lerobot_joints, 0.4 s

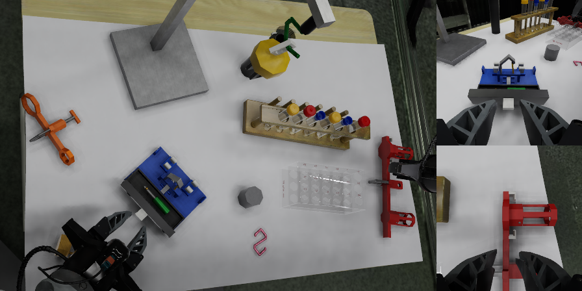R joints -105 -25 81 -70 65 40 10, 303 -561 53, 30 -2 -95, -16 -99 -3, 27. L joints 47 -44 36 -105 -41 -20 41, 227 6 72, 57 -67 -49, -76 -64 -1, 26. Camera 149 203 924, 22 -38 -90, -10 -93 37
{"right_j1.pos": -105.2, "right_j2.pos": -24.5, "right_j3.pos": 80.7, "right_j4.pos": -70.4, "right_j5.pos": 65.2, "right_j6.pos": 40.0, "right_j7.pos": 10.4, "right_grip.pos": 34, "left_j1.pos": 47.3, "left_j2.pos": -43.6, "left_j3.pos": 36.3, "left_j4.pos": -105.5, "left_j5.pos": -41.0, "left_j6.pos": -20.5, "left_j7.pos": 40.8, "left_grip.pos": 33}

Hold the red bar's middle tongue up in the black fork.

{"right_j1.pos": -98.0, "right_j2.pos": -27.4, "right_j3.pos": 74.6, "right_j4.pos": -65.0, "right_j5.pos": 62.0, "right_j6.pos": 38.8, "right_j7.pos": 12.3, "right_grip.pos": 33, "left_j1.pos": 47.3, "left_j2.pos": -43.6, "left_j3.pos": 36.3, "left_j4.pos": -105.5, "left_j5.pos": -41.0, "left_j6.pos": -20.5, "left_j7.pos": 40.8, "left_grip.pos": 34}
